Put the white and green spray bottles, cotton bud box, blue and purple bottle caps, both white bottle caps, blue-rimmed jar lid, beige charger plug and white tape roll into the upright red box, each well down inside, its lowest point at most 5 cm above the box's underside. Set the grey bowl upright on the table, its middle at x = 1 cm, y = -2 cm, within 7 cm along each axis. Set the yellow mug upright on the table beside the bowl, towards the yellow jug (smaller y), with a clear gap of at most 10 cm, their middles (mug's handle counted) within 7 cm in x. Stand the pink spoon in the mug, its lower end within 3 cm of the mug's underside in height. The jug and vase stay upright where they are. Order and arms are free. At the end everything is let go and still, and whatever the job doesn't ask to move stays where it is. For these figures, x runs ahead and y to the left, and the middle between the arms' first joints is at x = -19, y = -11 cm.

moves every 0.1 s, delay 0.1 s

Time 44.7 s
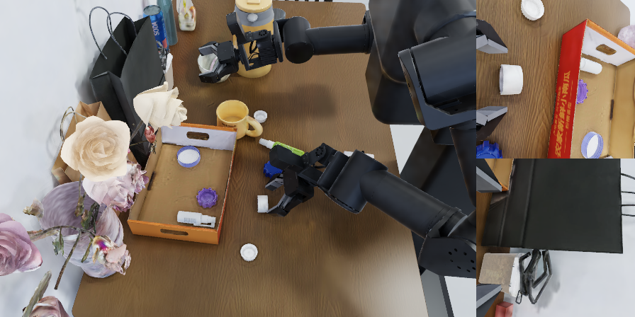C553 R464699485404526493492497600107e602667489 L517734392436577498497500600071e602659331

L491505500
L492505500
L493505500
L493504500
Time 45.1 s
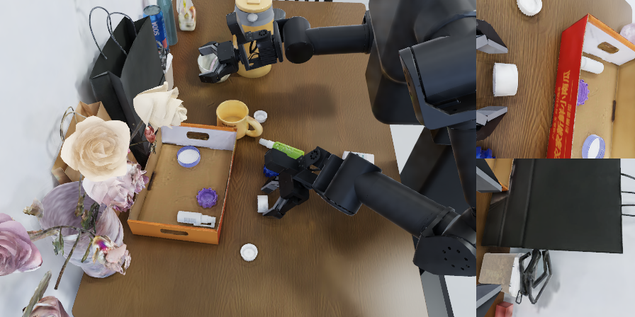C553 R464699485404526493492497600107e602667489 L515736392436577498497500600071e601660332

L493504500
L494503500
L496501500501500501460
L498499500501500501460
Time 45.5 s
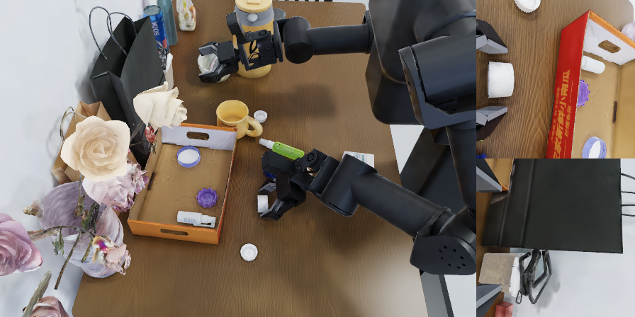C553 R464699485404526493492497600107e602667489 L513738392436577498497500600060e600661333

L499499500500500500465
L499500499500500500483
L499500500500500500483
L499500500500500500483
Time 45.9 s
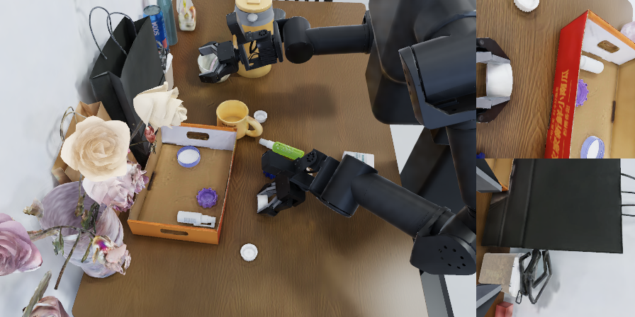C553 R464699485404526493492497600107e602667489 L513738392436576498497500600042e600660332

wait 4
L504481500
L509462500
L505451504501502500490
L501450506
L487459509500502501490
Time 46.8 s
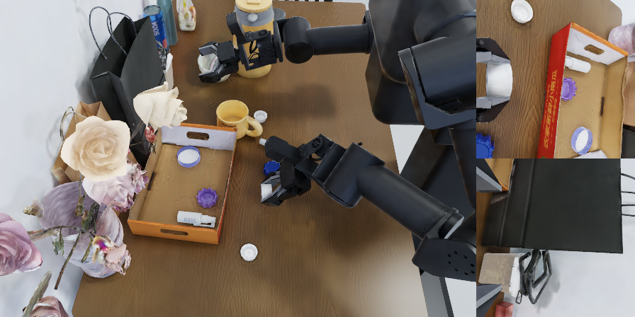C553 R464699485404526493492497600107e602667489 L515723393437577499498500600042e601659330

L478472513
L469482514500502502490e483514520
L466488515e480515522
L466494515501501501490
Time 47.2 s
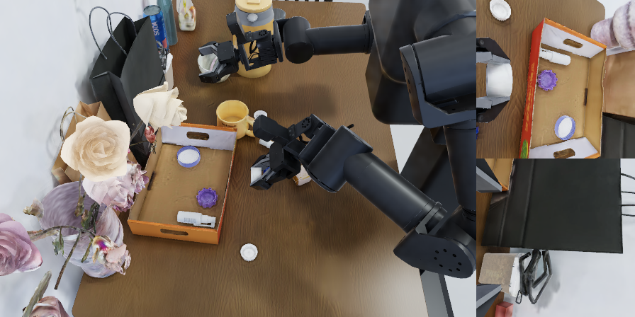C553 R464699485404526493492497600107e602667489 L507714398436577501501500600042e595662333

L465497515
L464497514500501501490
L465497515
L464497515500501501490
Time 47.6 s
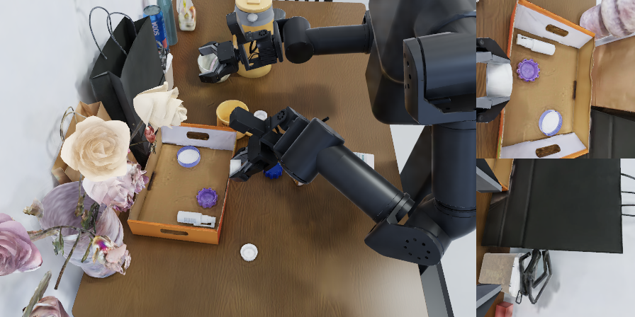C553 R464699485404526493492497600107e602667489 L492713404436577502503500600042e583667342

L465497516501502501490
L465497515
L466497515500501501490
L466497516500502500490e463498511
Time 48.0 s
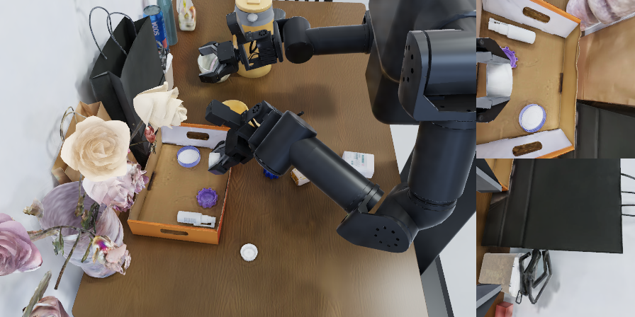C553 R464699485404526493492497600107e602667489 L479713409436577503505500600042e571669348

L466497516e461496508
L463496513499502502490
L465496515
L466498516500502501490
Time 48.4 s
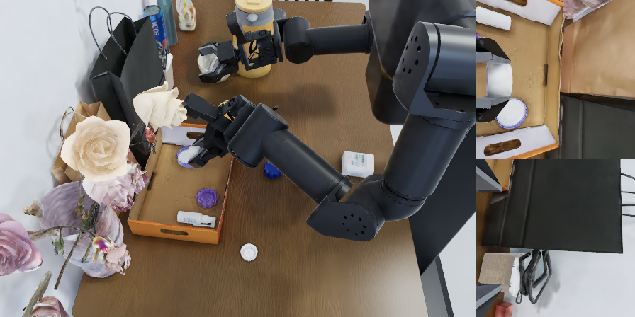C553 R464699485404526493492497600107e602667489 L466713415436577505508500600042e558667352

L467500517
L468506515500502501490e466488509
L470510515e467486507
L474518509
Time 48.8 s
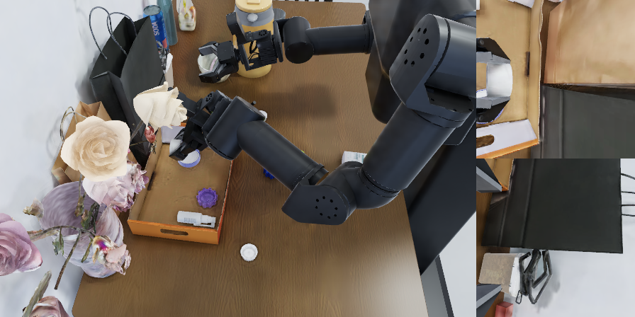C553 R464699485404526493492497600107e602667489 L454716421436577507510499599042e547664358

L479523509499502500490
L488527507
L493524503
L498521502e492495502
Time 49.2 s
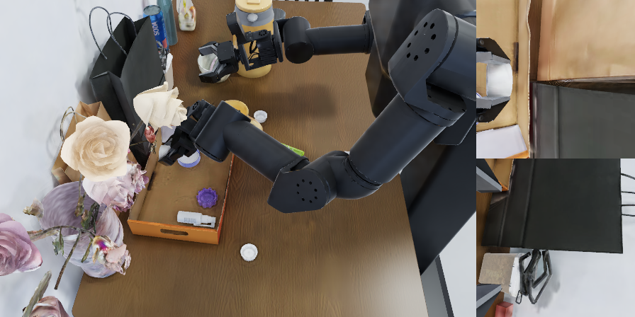C553 R464699485404526493492497600107e602667489 L448725423437577508512499599042e541661361

L499511502e491495498
L498508499
L498509499
L500511500
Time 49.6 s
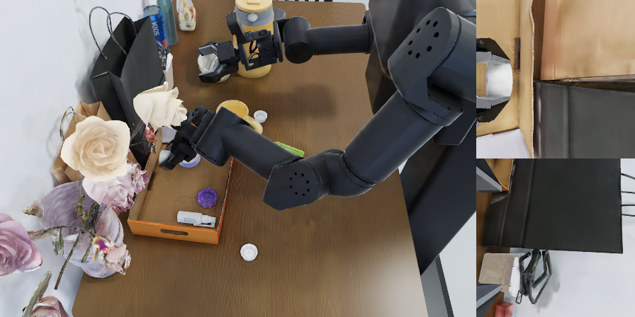C553 R464699485404526493492497600107e602667489 L447730423437577508512499599042e539660362

L500509501
L500507502e494497498
L501506502e493496497
L498506498
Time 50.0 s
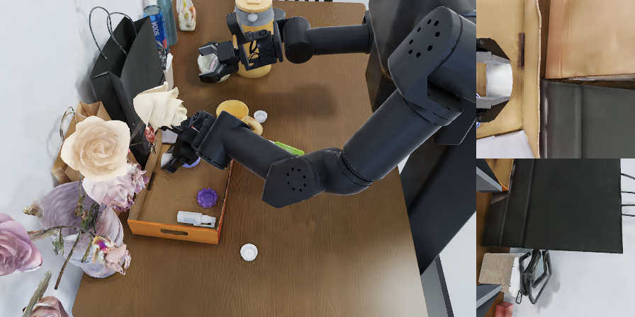C553 R464699485404526493492497600107e602667489 L448734424437577508512499599042e538659363

L499507498
L500505500
L500501502500501501514
L500499501500501501512
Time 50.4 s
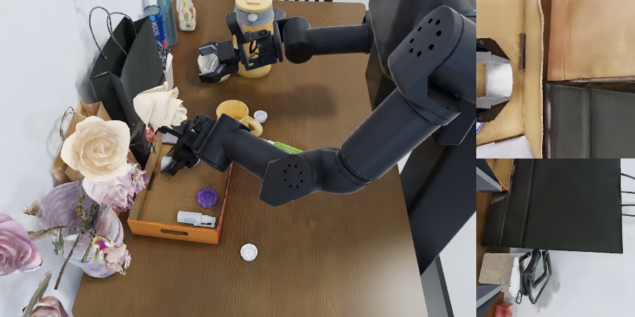C553 R464699485404526493492497600107e602667489 L447736423437577508512500599043e537658363

L500499501500501500510
hold
hold
hold
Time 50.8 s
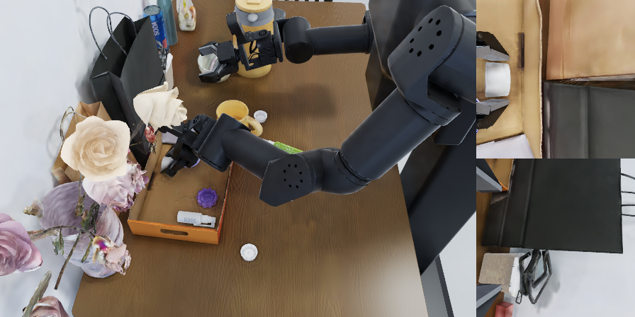C553 R464699485404526493492497600107e602667489 L447736424437577508513500599053e537658362

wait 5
L501480500
L502461500500501499500
L508455501500502498500
L515460501499503498500
L522472503499503498500
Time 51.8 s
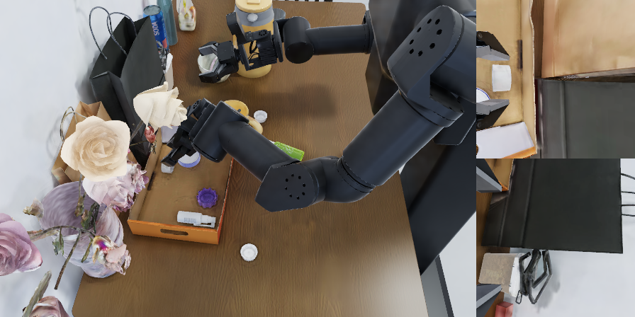C553 R464699485404526493492497600107e602667489 L451720425440579509516500599053e537658356

L528482503499503497500
L533492503499503496500e508503486
L534497503500503497500e509504487
L535501502499503497500
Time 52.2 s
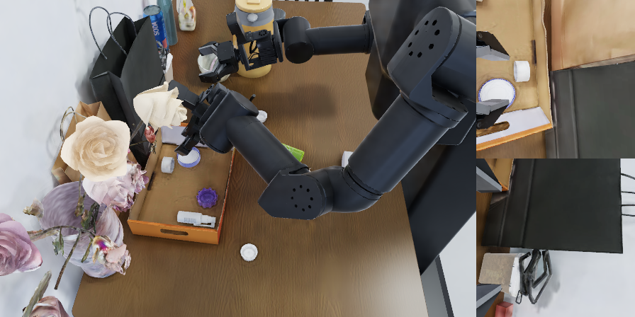C553 R464699485404526493492497600107e602667489 L463715426443582511520501598053e540659351

L537503503499503496500
L537503504499503496500
L537503504499503496500
L538504504499503496500
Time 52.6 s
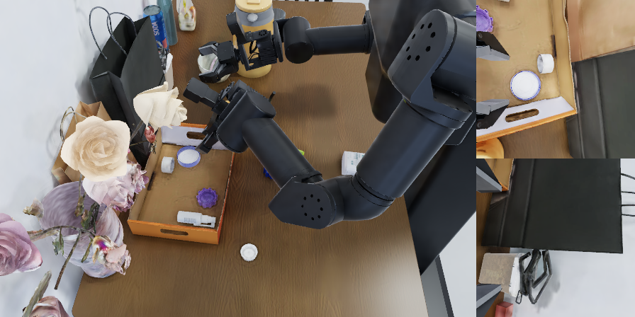C553 R464699485404526493492497600107e602667489 L476715428448584512524501597053e544661349

L538504504499503497500
L538503504499503496500
L538503504499503496500
L536503504499503497500
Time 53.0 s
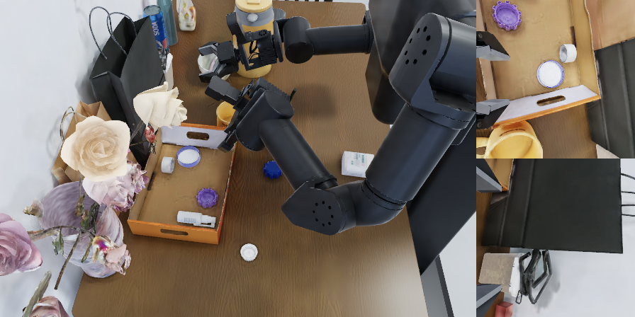C553 R464699485404526493492497600107e602667489 L492716430453587513528501596053e551664347

L538504504499503496500
L538503504499503496500
L537503504498503496500
L538504504498504496500
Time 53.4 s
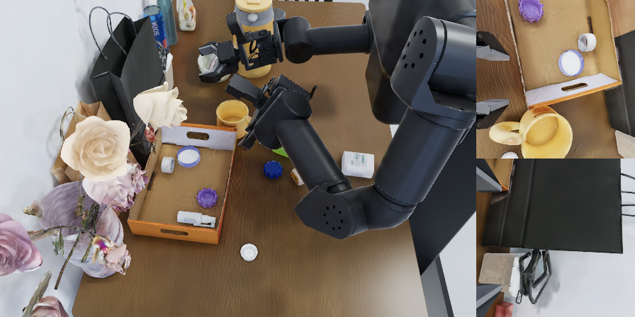C553 R464699485404526493492497600107e602667489 L504717432457589514532501595053e556666346

L538504505499504496500
L537506505499503496500
L537508504499503496500
L523505503
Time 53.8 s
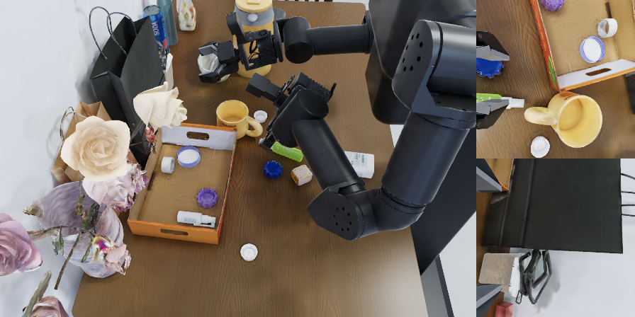C553 R464699485404526493492497600107e602667489 L521719434463592514537501593053e562667347

L519505502500501498500e515503502
L519507502499501498500e516503503
L523508503500501497500
L513505502
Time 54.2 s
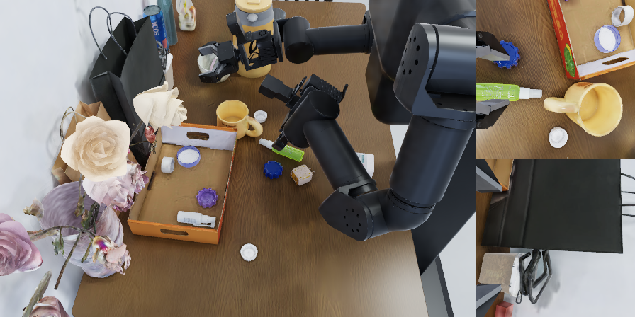C553 R464699485404526493492497600107e602667489 L528722435466593514539500592053e567668347

L510505501500501499500
L510505501
L511506500499501499500
L509506500
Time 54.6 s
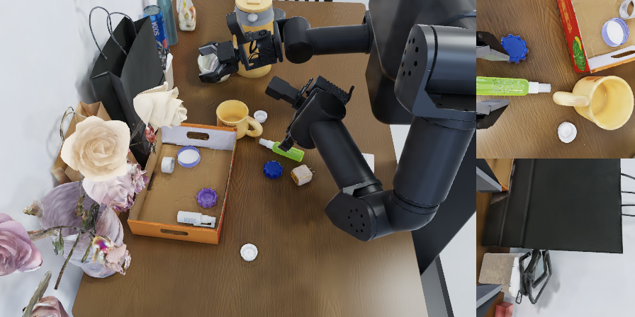C553 R464699485404526493492497600107e602667489 L532723436467593515541500591053e569668347

L507505500
L507504501500500499500
L507504501500500498500
L506504501
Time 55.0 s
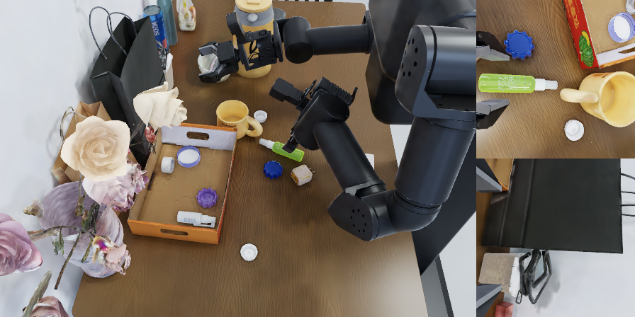C553 R464699485404526493492497600107e602667489 L534725436468594515541500591053e570669347

L505503501
L503502501
Le505501503
hold
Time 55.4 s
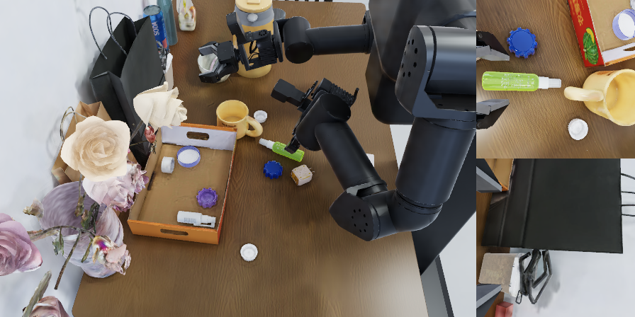C553 R464699485404526493492497600107e602667489 L535726436469594515541500591053e571669347

hold
hold
hold
L498508502499502500500
L495516504499503500500
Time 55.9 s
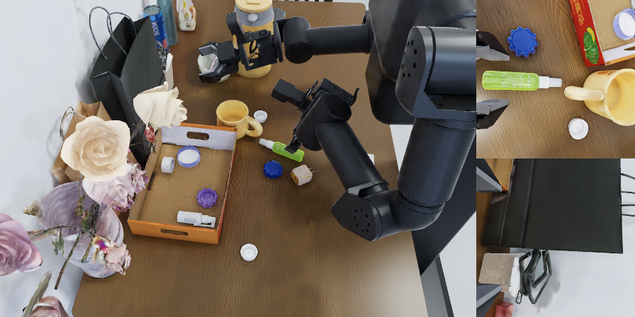C553 R464699485404526493492497600107e602667489 L536726436469594515542499591053e571669348

L493519504499503500505
L494517504500502500505
L495514503
L497508502
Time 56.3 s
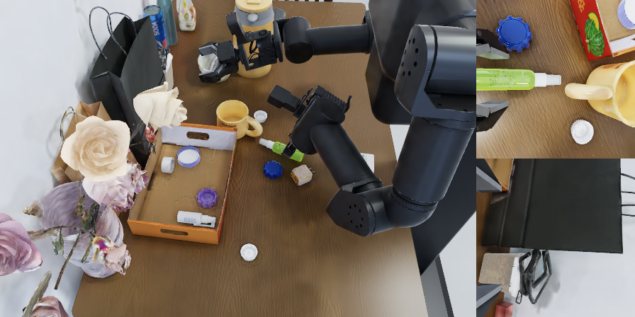C553 R464699485404526493492497600107e602667489 L533734438470594516545499590058e569669350

L497506501
L497507502
L497507501
L497506502
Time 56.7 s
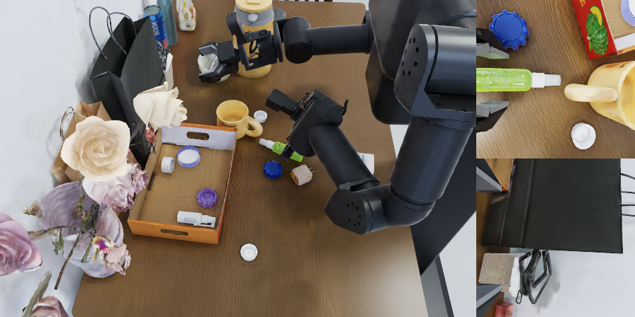C553 R464699485404526493492497600107e602667489 L533737438470594515545499590058e568669351

L497506502
L498506502
L498506501
L498503501500500500460
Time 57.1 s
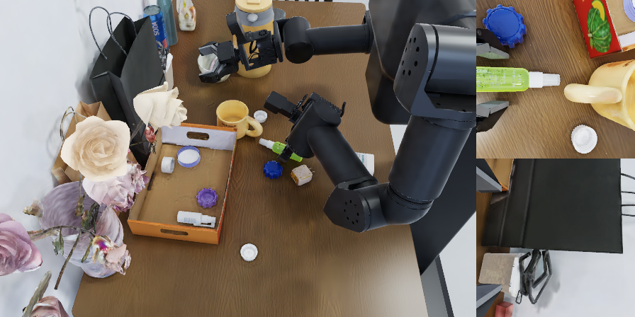C553 R464699485404526493492497600107e602667489 L532739439470594516545499590058e568669351

L499500500500500501460
L499499501500500501466
L500500499500500500482
L501499499500500500482
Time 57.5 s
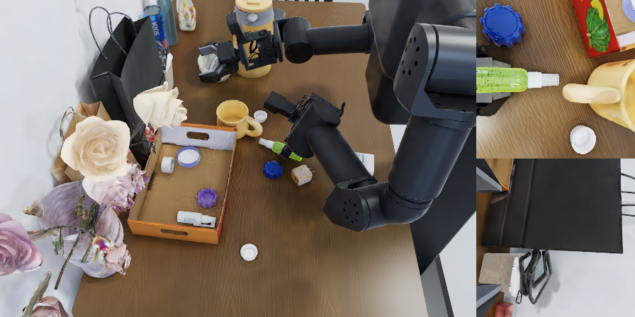C553 R464699485404526493492497600107e602667489 L531739439469594516544500590031e567669352

L501500499500500500482
hold
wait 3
L501480499
L503461498500498500490
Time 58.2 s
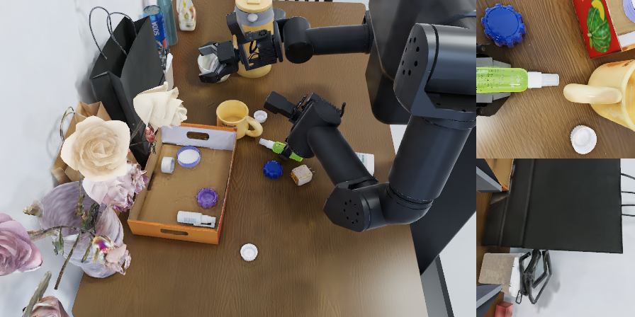C553 R464699485404526493492497600107e602667489 L532736438470594515544500590031e568669351

L498452501503496506490
L494453501505496511490
L491468503507497514490
L488483504508497515490e515499489
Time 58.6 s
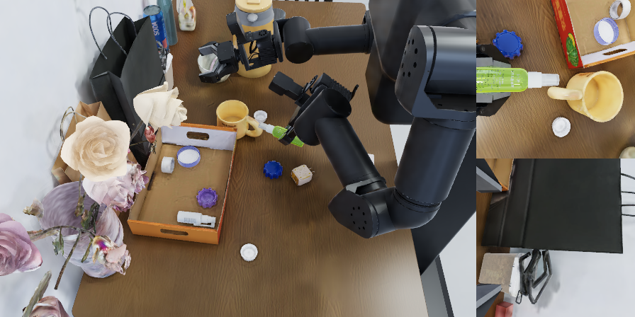C553 R464699485404526493492497600107e602667489 L528718439455587518539501592031e571669348

L486493504507498515490e514499491
L482495504507498515490
L476496503505497512490
L471497501503497509490
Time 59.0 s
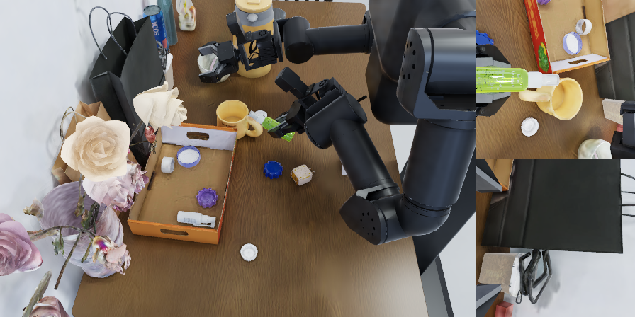C553 R464699485404526493492497600107e602667489 L521716440438575524536500593031e574668345

L465494501502496506490
L464494500501496504490
L463494499501496501490
L464495496500496498490
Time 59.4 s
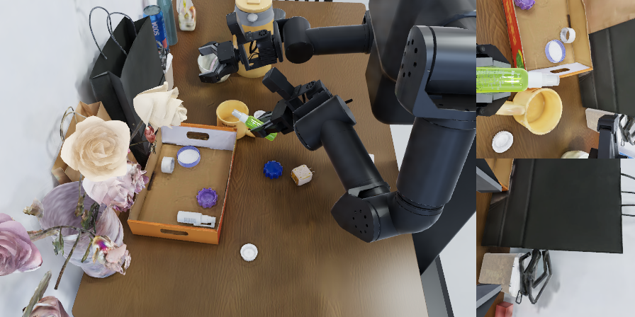C553 R464699485404526493492497600107e602667489 L509714440432570522531500595031e570668346

L463493491499496496490
L464493488498496495490
L465493483498495493490
L467494481498495491490
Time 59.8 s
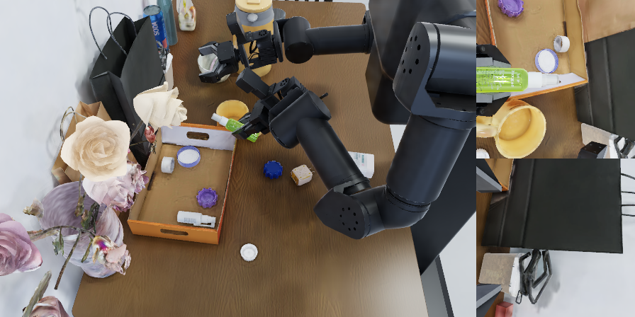C553 R464699485404526493492497600107e602667489 L496713436437576518526499597031e563668348

L469494477497496490490
L470494476497496489490
L470496474497496488490
L471499474497496488490
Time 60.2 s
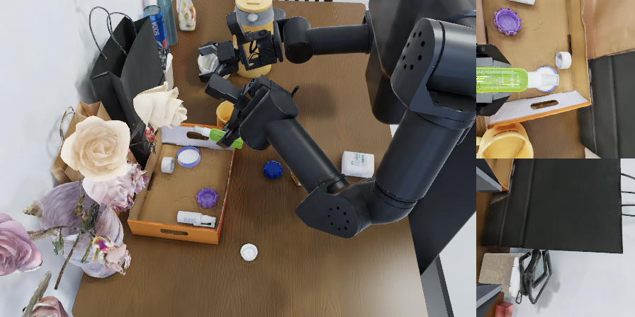C553 R464699485404526493492497600107e602667489 L485712426453587511521499598031e554665350

L474508476497496489490
L477516479497496490490
L485524486498497494490
L489528492499497497490e488494498
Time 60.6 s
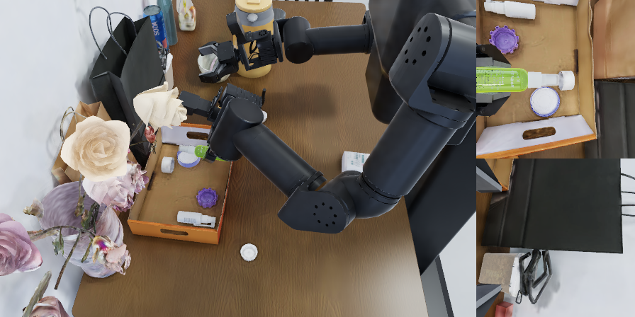C553 R464699485404526493492497600107e602667489 L477719417464593506515500599031e547663351

L497530497e492496497
L498526497
L500520499
L500511500
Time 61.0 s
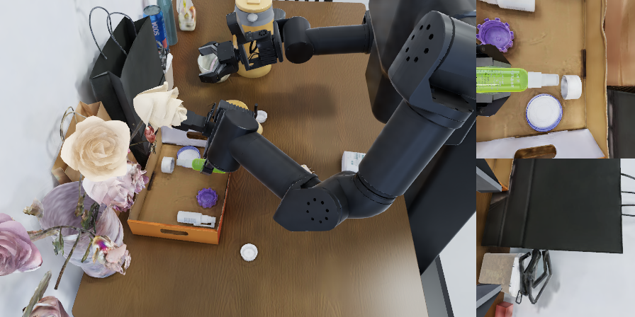C553 R464699485404526493492497600107e602667489 L476730416466594505514500599031e545662350

L500509501
L499510501
L500510501500499499490
L500507501e494497498
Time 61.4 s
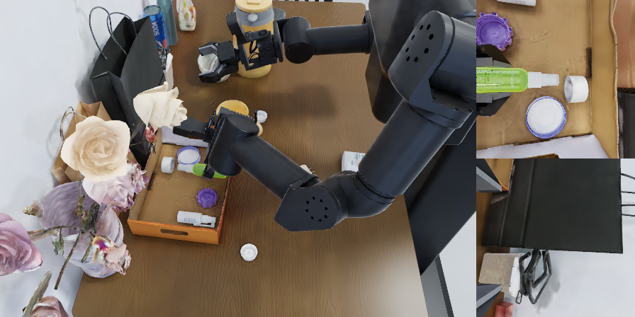C553 R464699485404526493492497600107e602667489 L476733416466594504513500599031e545662351

L499506502e493496497
L498506499
L499506500
L499506500
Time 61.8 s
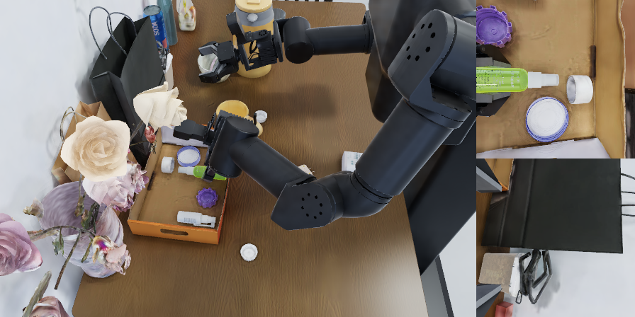C553 R464699485404526493492497600107e602667489 L476737416467594504513500599031e543661351

L499504501
L499501501500500500514
L499500501500500501512
L499499501500500501510
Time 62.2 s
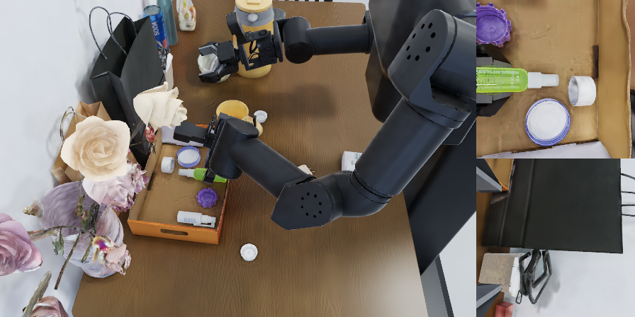C553 R464699485404526493492497600107e602667489 L476738416466594504513500599036e543661351

hold
hold
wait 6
L501480500501503500500
L502460500502507501500
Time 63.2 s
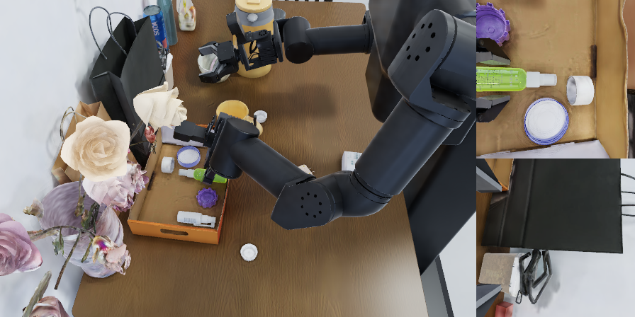C553 R464699485404526493492497600107e602667489 L477735416467594505515500599042e543661349

L504453499502510503500
L511456498502512503500
L520467499503513503508
L524477497503514503508
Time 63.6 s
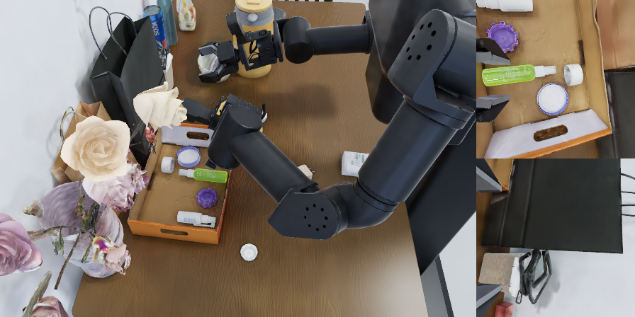C553 R464699485404526493492497600107e602667489 L482718417465593514531497595045e544659341

L532489497503514502510
L534494498503514502506
L537499498502514502509
L536501497502514502506
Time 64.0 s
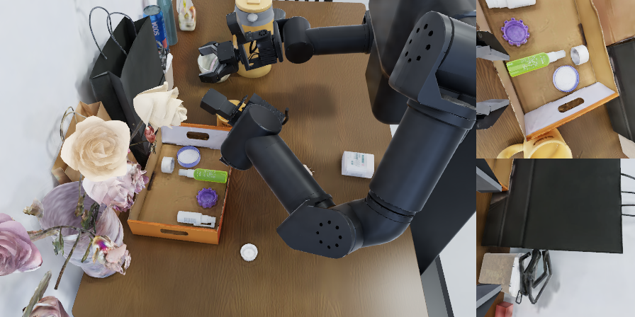C553 R464699485404526493492497600107e602667489 L496714417466591526550494586056e548657332

L537502497502514501509
L536501497502513502506e517497482
L537501498502513502509e517497483
L539501499502513501506
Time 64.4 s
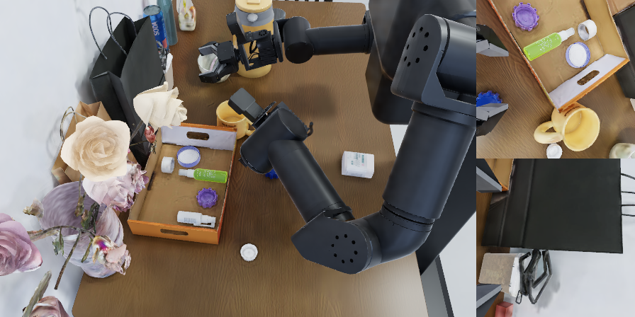C553 R464699485404526493492497600107e602667489 L508714417469589534565493576065e553656325

L537501498502514502509
L537501498503514502507
L537501498503513501509
L538501498502513501506
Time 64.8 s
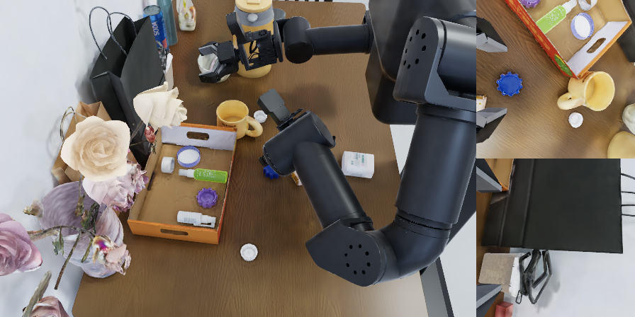C553 R464699485404526493492497600107e602667489 L523714417474586543579493561076e557652318

L537500498502514502509
L538500498503514502507
L538500498502514501509
L538500498502514501506e509493489
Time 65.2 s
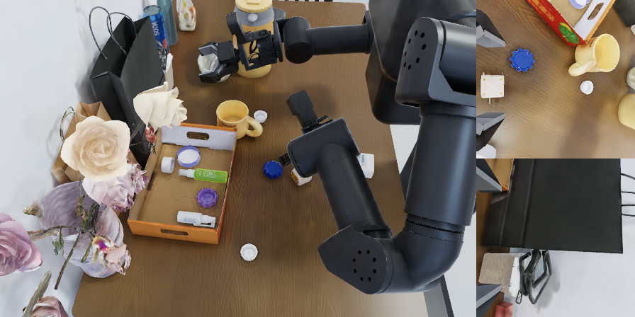C553 R464699485404526493492497600107e602667489 L538714417481584551589493544086e560648311

L535500499503513502509e509493490
L539501498503513501506
L539502498502514501509
L537503498502514501506
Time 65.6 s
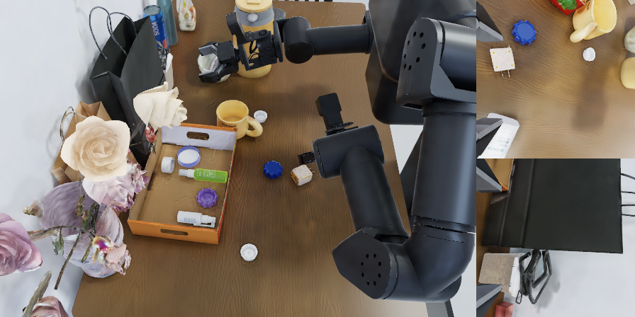C553 R464699485404526493492497600107e602667489 L555715417491581557597495523097e563645307

L536505499503514502507
L536508499503514502500
L522506498501509500500
L506503498
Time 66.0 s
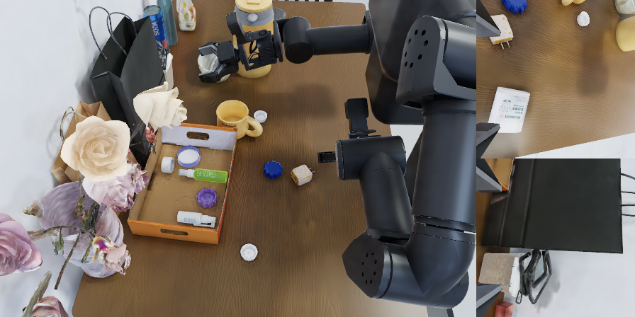C553 R464699485404526493492497600107e602667489 L569716417500579561600496506104e563643306

L497501499
hold
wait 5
L508507502501504501500
L517513504502507502500
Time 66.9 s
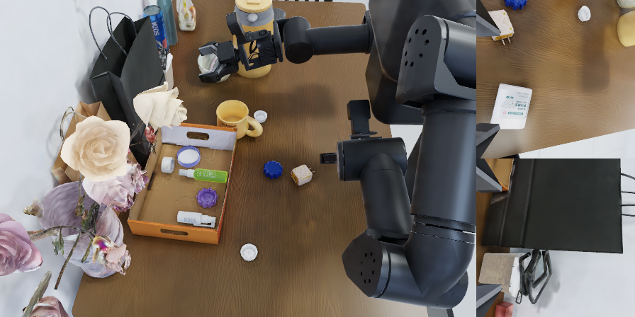C553 R464699485404526493492497600107e602667489 L568718417500579562600498503104e563643306

L525518504502509501500
L526519504502511501500
L524521506501510501500
L521522509501508501500
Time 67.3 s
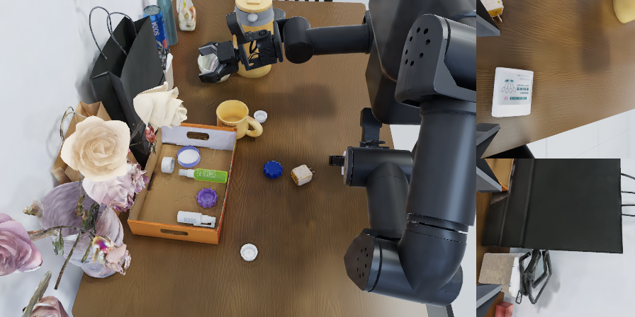C553 R464699485404526493492497600107e602667489 L578725419507577563599500489104e562646309

L514520514501505500500
L507518514
L504514514
L503508509
